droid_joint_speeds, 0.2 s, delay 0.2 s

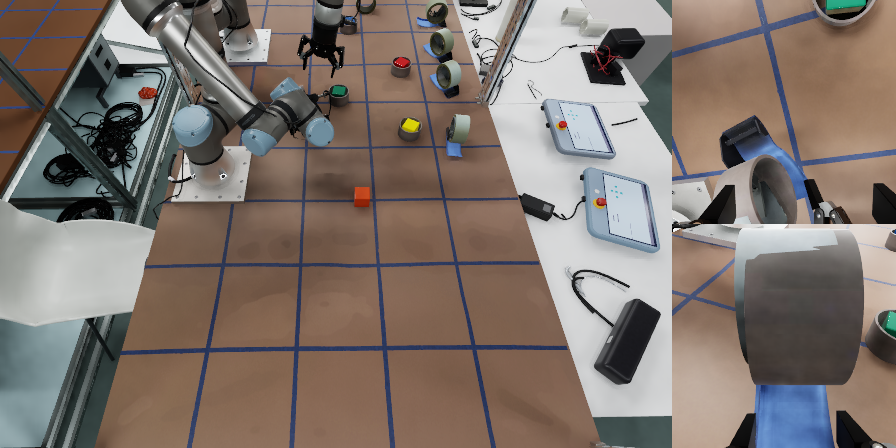R joints 60 -90 134 -92 -56 204, 322 -228 110, -20 77 -61, 94 32 10, 54. L joints -127 -109 -83 -83 78 -114, 370 -141 239, -20 -11 -97, 96 -22 -17, 88. Camera 430 -1154 989, -1 50 -86, 100 0 -1

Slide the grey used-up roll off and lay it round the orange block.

[0.00, 0.00, 0.00, 0.00, 0.00, 0.00, 0.85, 0.02, -0.34, 0.41, -0.57, -0.23, 0.91, 0.00]
